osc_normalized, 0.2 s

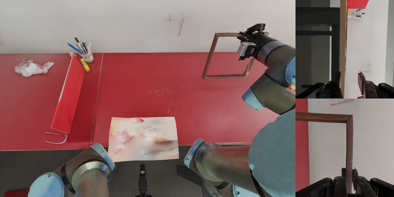R 570 -410 295, 90 0 -43, 43 0 90, 14. L 62 24 10, 100 2 -2, 2 2 100, 35. Camera 89 8 746, 40 -2 -92, -2 -100 1

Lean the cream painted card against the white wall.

[0.000, 0.000, 0.000, 0.000, 0.000, 0.000, 1.00, -0.001, 0.001, -0.012, 0.012, -0.013, -0.012, 0.19]
